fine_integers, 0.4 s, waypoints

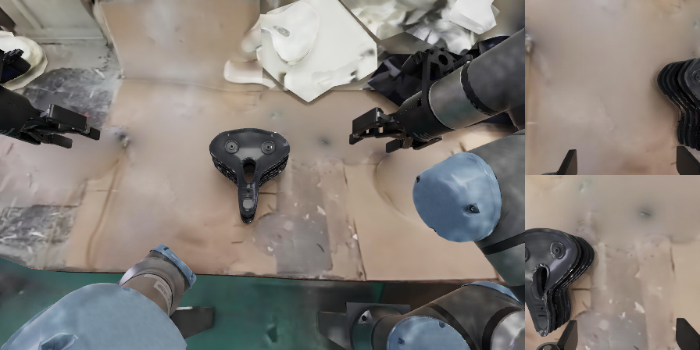R 370 -228 303, 20 33 -92, -2 -94 -34, 85. L 372 370 308, 20 -35 -91, 0 -93 36, 86. Camera 72 -33 753, 45 4 -89, 3 -100 -3
37005,-22782,30266,-27853,723,-2782,8543,37208,37031,30821,27629,478,2836,8591

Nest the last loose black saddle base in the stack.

37158,-23547,30766,-27705,752,-2694,8601,37256,36944,30810,27619,404,2767,8559
